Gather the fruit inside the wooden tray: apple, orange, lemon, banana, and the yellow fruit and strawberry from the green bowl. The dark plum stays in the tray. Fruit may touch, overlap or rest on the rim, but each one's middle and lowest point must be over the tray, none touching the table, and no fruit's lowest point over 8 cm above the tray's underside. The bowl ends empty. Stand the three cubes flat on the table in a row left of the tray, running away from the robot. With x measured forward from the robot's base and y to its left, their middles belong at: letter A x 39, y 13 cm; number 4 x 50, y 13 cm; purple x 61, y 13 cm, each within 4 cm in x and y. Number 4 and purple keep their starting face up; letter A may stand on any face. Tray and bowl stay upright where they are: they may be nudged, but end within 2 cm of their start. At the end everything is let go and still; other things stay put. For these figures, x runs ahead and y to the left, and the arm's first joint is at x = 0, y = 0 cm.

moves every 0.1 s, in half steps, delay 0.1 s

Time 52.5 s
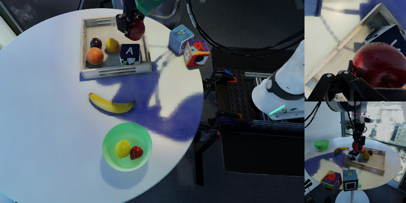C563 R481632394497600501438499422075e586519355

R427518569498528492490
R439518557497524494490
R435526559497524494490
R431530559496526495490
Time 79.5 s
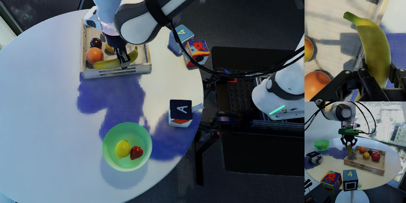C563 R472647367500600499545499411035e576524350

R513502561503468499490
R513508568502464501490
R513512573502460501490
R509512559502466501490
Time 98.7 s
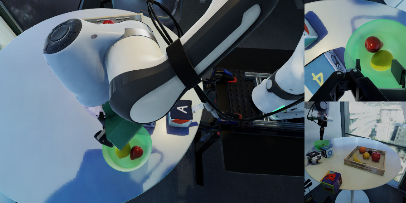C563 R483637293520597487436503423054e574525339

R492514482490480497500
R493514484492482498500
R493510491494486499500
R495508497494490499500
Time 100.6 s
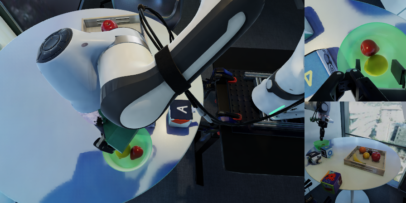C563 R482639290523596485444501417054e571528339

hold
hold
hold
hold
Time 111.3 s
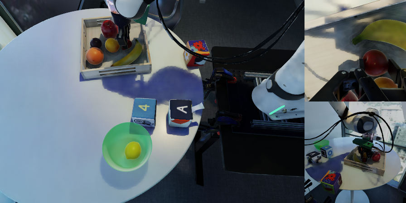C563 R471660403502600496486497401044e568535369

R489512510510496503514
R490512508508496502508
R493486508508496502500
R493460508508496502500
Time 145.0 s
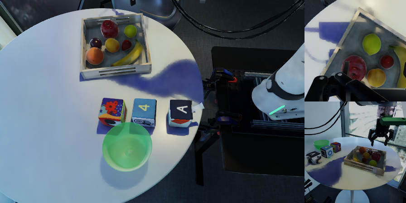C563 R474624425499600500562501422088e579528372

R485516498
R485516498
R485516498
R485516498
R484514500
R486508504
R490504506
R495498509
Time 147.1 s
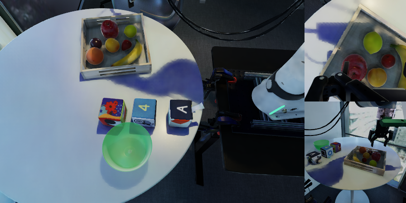C563 R472626424500600500563500422088e577529373

hold
hold
hold
hold
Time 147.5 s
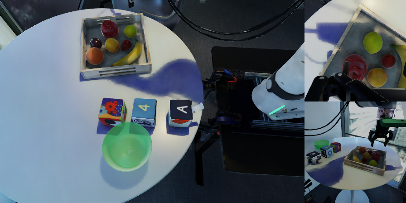C563 R472626425500600500563500422088e577529373

hold
hold
hold
hold
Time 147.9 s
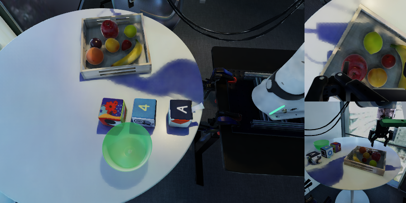C563 R472626425500600500563500422088e577529373

hold
hold
hold
hold
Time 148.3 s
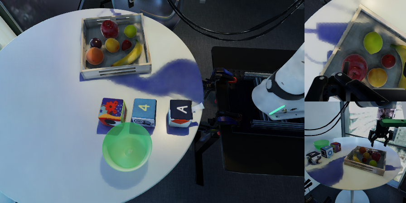C563 R472626425500600500563500422088e577529373

done
